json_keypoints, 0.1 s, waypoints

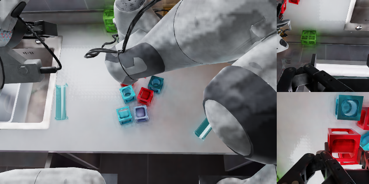R 424 63 91, 2 0 -100, -95 30 -2, 45. L 350 288 402, 49 0 -87, -3 100 -2, 88. Camera -2 2 912, 37 7 -92, 2 -100 -7
{"right": {"points": [421.4, 62.8, 210.5, 455.0, 52.7, 91.2, 392.7, 72.4, 89.9]}, "left": {"points": [291.1, 288.6, 506.6, 348.8, 341.9, 401.1, 351.8, 234.4, 403.3]}}

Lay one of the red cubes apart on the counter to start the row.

{"right": {"points": [447.9, 9.3, 220.5, 456.7, 1.1, 100.5, 438.6, 18.0, 100.5]}}
